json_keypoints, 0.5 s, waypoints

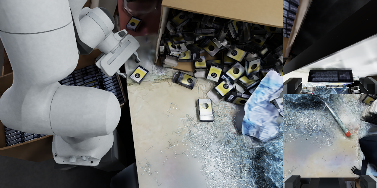R 322 -186 292, -4 -1 -100, 1 -100 1, 78. L 170 464 26, 58 -58 -57, 70 71 -1, 78. Camera 153 12 749, 6 41 -91, 99 -14 0
{"right": {"points": [327.0, -185.4, 411.7, 321.6, -137.4, 291.4, 322.1, -235.4, 292.2]}, "left": {"points": [99.6, 532.9, 94.6, 203.9, 498.7, 25.7, 135.3, 428.7, 26.3]}}

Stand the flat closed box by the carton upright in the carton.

{"left": {"points": [116.9, 516.0, 86.1, 221.3, 482.3, 17.1, 153.0, 412.1, 17.6]}}
